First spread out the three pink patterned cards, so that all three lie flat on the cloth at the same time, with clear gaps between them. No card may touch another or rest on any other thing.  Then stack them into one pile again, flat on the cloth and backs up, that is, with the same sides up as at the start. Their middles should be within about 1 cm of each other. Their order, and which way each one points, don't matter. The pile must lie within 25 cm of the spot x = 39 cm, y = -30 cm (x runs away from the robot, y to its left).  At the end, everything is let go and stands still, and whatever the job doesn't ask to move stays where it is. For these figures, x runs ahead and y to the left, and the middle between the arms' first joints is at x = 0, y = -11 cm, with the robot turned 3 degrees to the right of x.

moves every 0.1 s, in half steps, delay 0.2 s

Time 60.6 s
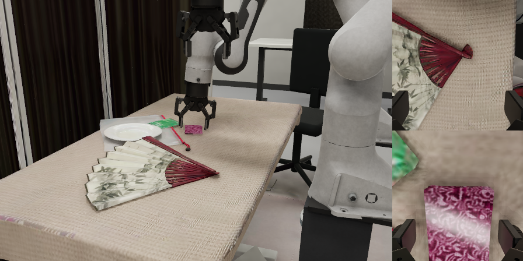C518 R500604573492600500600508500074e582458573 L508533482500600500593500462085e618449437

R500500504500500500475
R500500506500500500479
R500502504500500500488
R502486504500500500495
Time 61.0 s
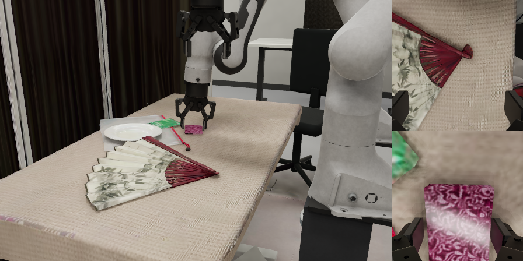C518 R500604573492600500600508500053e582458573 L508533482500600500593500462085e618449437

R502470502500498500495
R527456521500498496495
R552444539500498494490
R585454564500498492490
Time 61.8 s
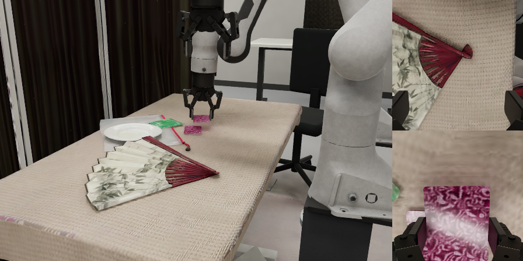C518 R511597585498600501600503498054e591452575 L508533482500600500593500462085e618449437

R572518538498494496490
R545524520498494498490
R524530509498494502490
R510530503498494504490
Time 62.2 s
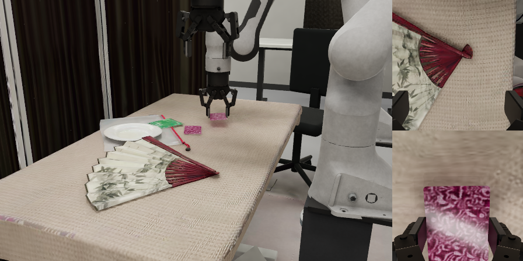C518 R524599593503600501600497498054e596450577 L508533482500600500593500462085e618449437

R502532502498494506490
R498528502498494506490
R496524504498494506490
R496518504498494506490
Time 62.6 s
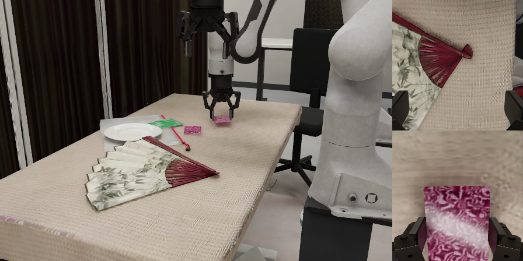C518 R526602593503600500600497498054e595450577 L508533482500600500593500462085e618449437

R494514504498494506490
R494512504498494506490
R494512504498496506490
R496512502498496504490
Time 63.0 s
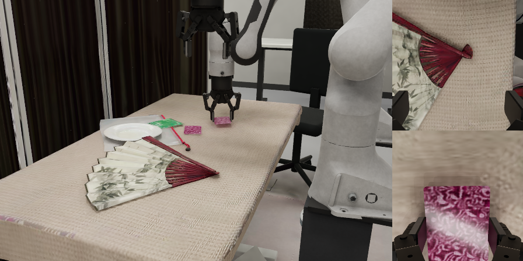C518 R526602593503600500600497499054e594451578 L508533482500600500593500462085e618449437

R498510500
R498506496
R498500494
R498498494
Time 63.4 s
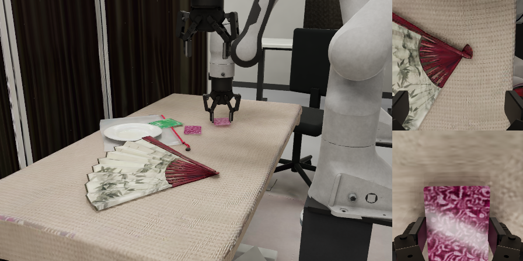C518 R526604594501600500600499501054e593452579 L508533482500600500593500462085e618449437

R498496496
hold
hold
hold
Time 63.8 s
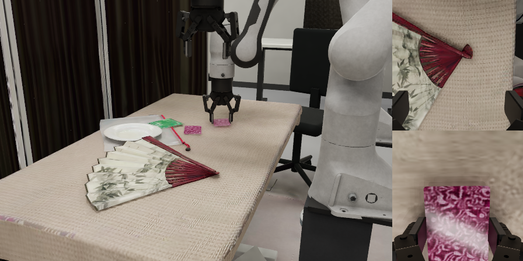C518 R525604593501600499600499501054e593452579 L508533482500600500593500462085e618449437

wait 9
R502500500502500500520
R502500500500500500520
R504500500500500500520
R504500500500500500511
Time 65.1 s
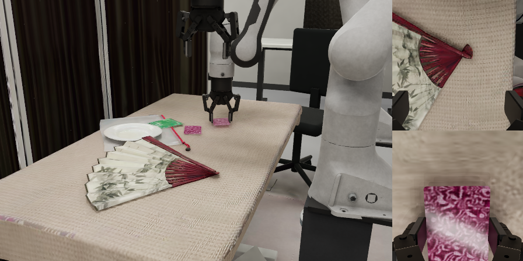C518 R525604594501600500600499501068e593452579 L508533482500600500593500462085e618449437

R502484498
R500468496
R475456475500500502500
R452448454
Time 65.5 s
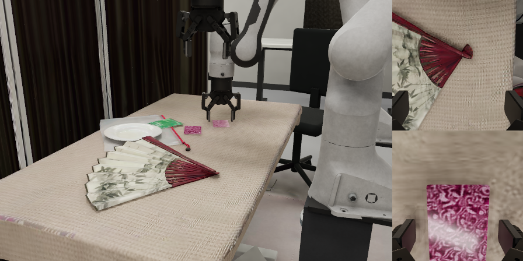C518 R524603594500600500600500501074e594451578 L508533482500600500593500462085e618449437

R422460430500502502500
R399474413500504502500
R395496409500504502500
R399516415500504502500
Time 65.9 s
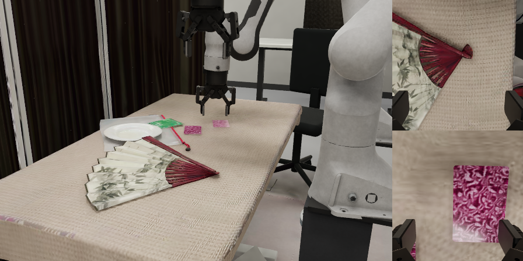C518 R515596587497600500600503502074e595450575 L508533482500600500593500462085e618449437

R419540438
R436556459
R457562480502504496500
R470564494502504496500
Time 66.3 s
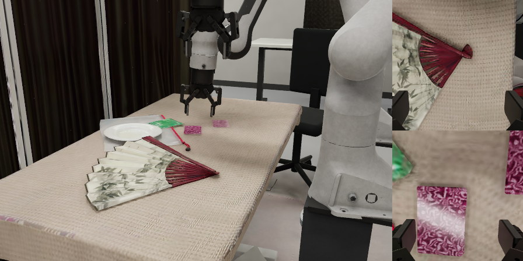C518 R503595574494600499600506502074e590453573 L508533482500600500593500462085e618449437

R478556503
R482548507
R482536507
R484526505
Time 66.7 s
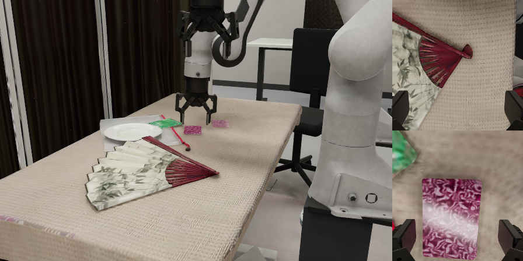C518 R502601573497600499600504502074e585456573 L508533482500600500593500462085e618449437

R484520503
R486518503
R486518503
R488518505
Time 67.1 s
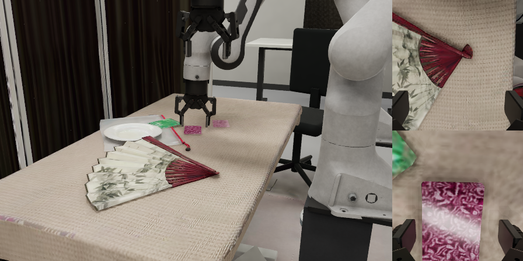C518 R501602573497600499600503502074e583458573 L508533482500600500593500462085e618449437

R490518503
R492514502
R494508502
R496502502
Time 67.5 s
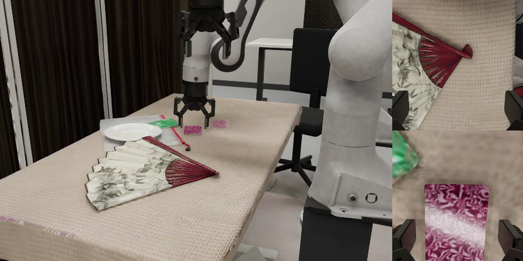C518 R500605573496600500600504501074e582459573 L508533482500600500593500462085e618449437

hold
R500496500
R502496500
R504496500
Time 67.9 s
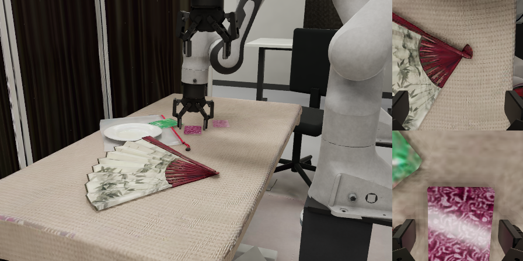C518 R499605574496600500600504500074e581460573 L508533482500600500593500462085e618449437

R504496500
R504496500
R504496500
R504496500
R504496500
R504496500
R504496500
R504496500
R504496500
R504498500
R504498500
R504500500
R504500500
R502500500500500500475
R502500500500500500475
R500500500500500500479
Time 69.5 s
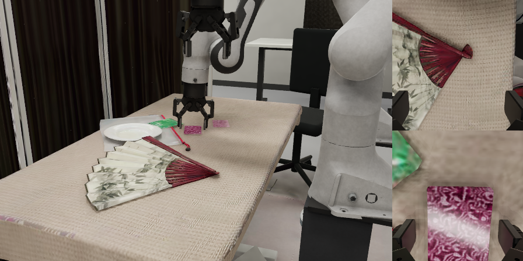C518 R500605573496600500600504500070e581459573 L508533482500600500593500462085e618449437

R500500500500500500488
R500484500500500500495
R500470498500500500495
R525454489500500498495
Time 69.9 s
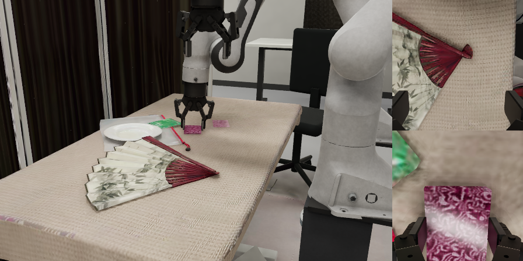C518 R500604574496600500600504500053e582458573 L508533482500600500593500462085e618449437

R553442479500500494490
R592452463498500492490
R620464454498502492490
R626482451498502492490
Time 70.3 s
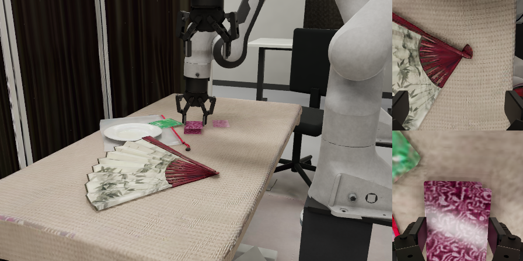C518 R504598572496600501600504502053e587455572 L508533482500600500593500462085e618449437

R620496456498504492490
R590508465498504496490
R563518471
R533526480
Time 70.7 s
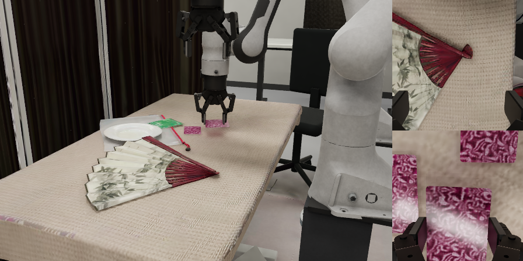C518 R521597566501600501600499502053e596449569 L508533482500600500593500462085e618449437

R515530485
R501528490
R492530492
R488526495
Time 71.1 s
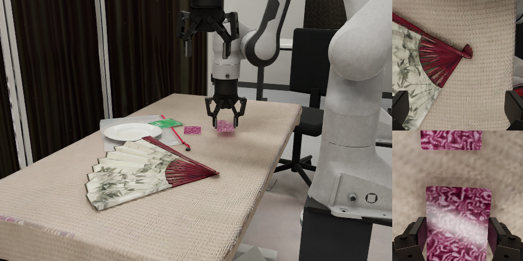C518 R527600564501600500600499501053e597448568 L508533482500600500593500462085e618449437

R486522497
R486518497
R484514497
R486512497
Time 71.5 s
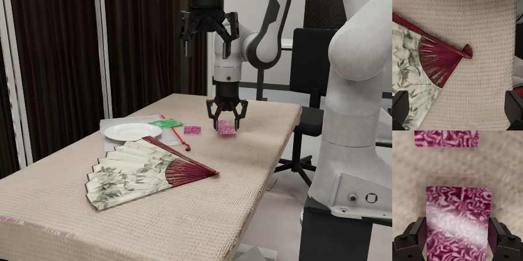C518 R527602564501600500600499501053e596449568 L508533482500600500593500462085e618449437

R488508497
R490506499
R494502500
hold
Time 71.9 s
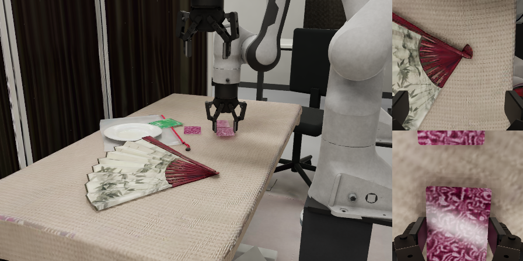C518 R526603563500600500600500500053e594450569 L508533482500600500593500462085e618449437

hold
hold
hold
hold
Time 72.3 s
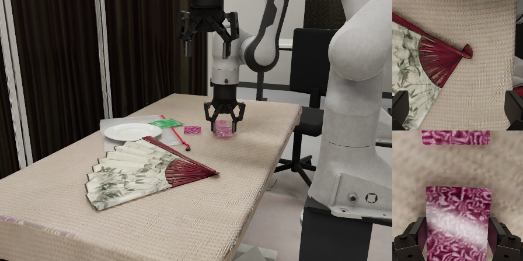C518 R526604563500600500600500500053e593450569 L508533482500600500593500462085e618449437

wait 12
R502498500500500498520
R502498502500500498520
R502498502500500498520
R502498502500500498511
R502484502
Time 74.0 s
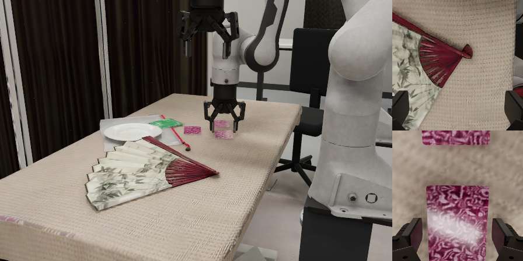C518 R525604563500600500600500500072e594450569 L508533482500600500593500462085e618449437

R500470502
R473456511
R447448521
R410460533498502498500
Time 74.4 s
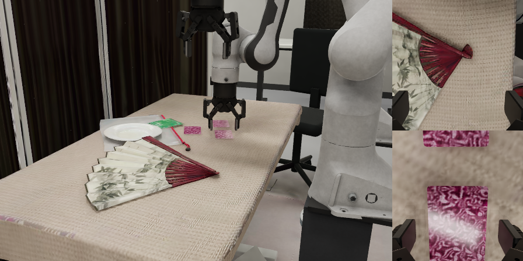C518 R525601564500600501600500500074e595450569 L508533482500600500593500462085e618449437

R384476542
R380502540
R384526538496502496500
R409552527496500496500
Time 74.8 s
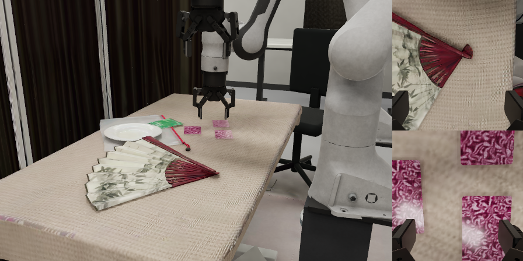C518 R513593570499600502600501498074e595450570 L508533482500600500593500462085e618449437

R429568520496500494500
R452570510496498494500
R468566508496498496500
R476556505
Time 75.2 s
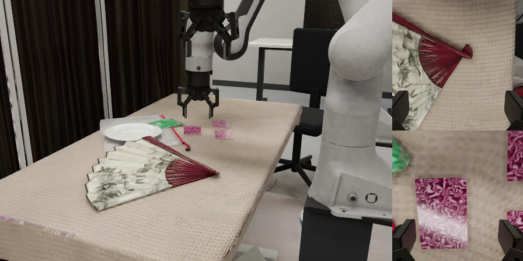C518 R503598573500600501600500496074e587455572 L508533482500600500593500462085e618449437

R480546505
R480536505
R478528503
R478522503
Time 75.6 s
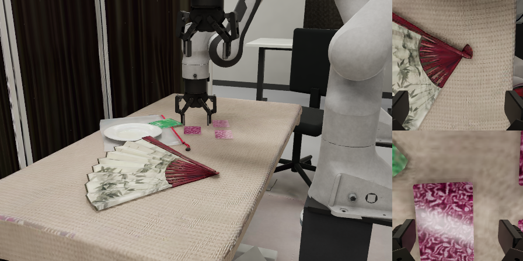C518 R503602573502600500600498496074e584457573 L508533482500600500593500462085e618449437

R480520503
R480520503
R482522503
R484520503
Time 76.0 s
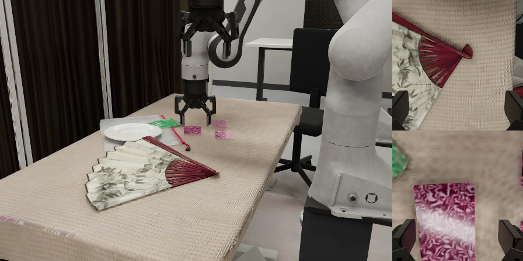C518 R502602573501600500600499496074e582458573 L508533482500600500593500462085e618449437

R488516503
R492510502
R496502500
hold
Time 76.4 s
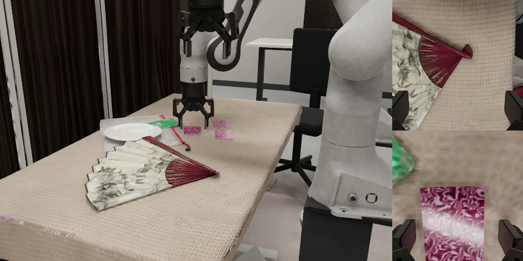C518 R500605574501600500600499498074e581460574 L508533482500600500593500462085e618449437

R502494498
R504494498
R504496498
R504496498
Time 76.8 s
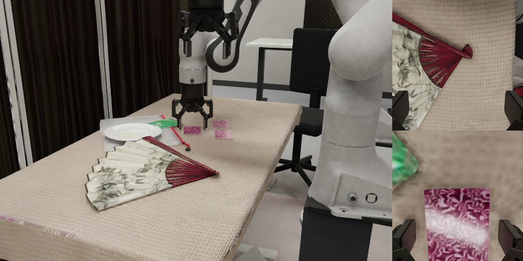C518 R499605574500600500600500498074e580460574 L508533482500600500593500462085e618449437

R504496498
R504496498
R504496498
R504496498
R504496498
R504496498
R504496498
R506496498
R506498498
R504498500
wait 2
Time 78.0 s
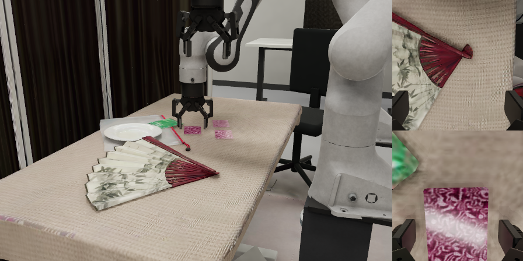C518 R500605574500600500600500498074e580460574 L508533482500600500593500462085e618449437

hold
R500502500500498498500
hold
R500502500500496498500
R500504500
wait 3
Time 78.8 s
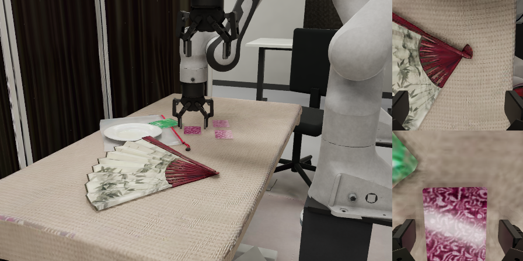C518 R500605574500600500600500499074e581460573 L508533482500600500593500462085e618449437

hold
hold
hold
hold
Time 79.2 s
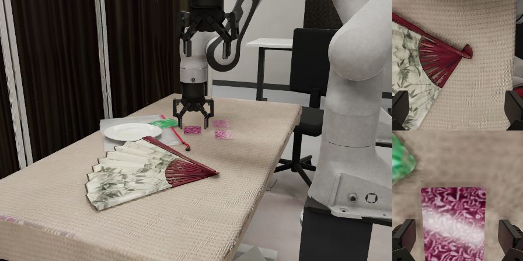C518 R500605574501600500600499499074e581460573 L508533482500600500593500462085e618449437

R496502500
R496502500
R496502500
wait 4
R498502502500498502500
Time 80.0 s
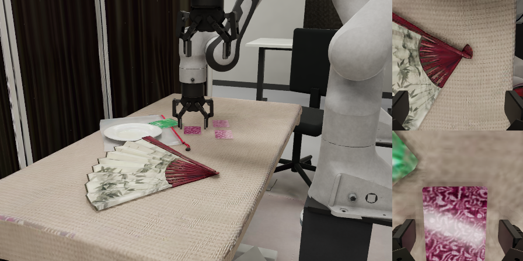C518 R500605573501600500600499500074e580460574 L508533482500600500593500462085e618449437

hold
hold
hold
hold
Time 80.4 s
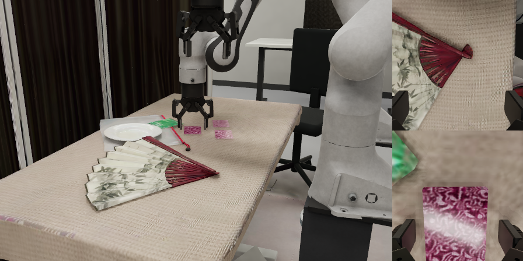C518 R500605573501600500600499500074e580460574 L508533482500600500593500462085e618449437

hold
R498502502500500502475
R498502502500500502475
R498502500500500502479
R498502500500500502488
